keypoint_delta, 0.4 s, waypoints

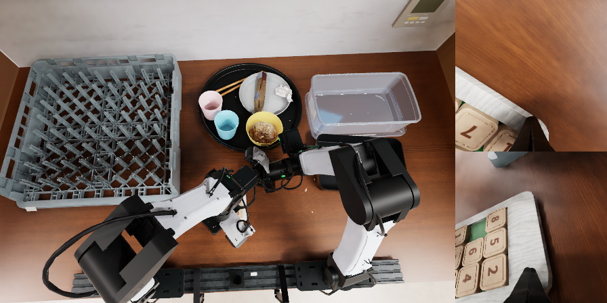R 46 772 207, -87 48 -14, 10 45 89, 0. L -33 771 84, -8 98 -17, -71 -18 -68, 0. Camera 794, -1 93 37, 100 1 0

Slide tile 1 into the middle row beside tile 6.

R503506499506515504508515504 L494496526523506520524501520
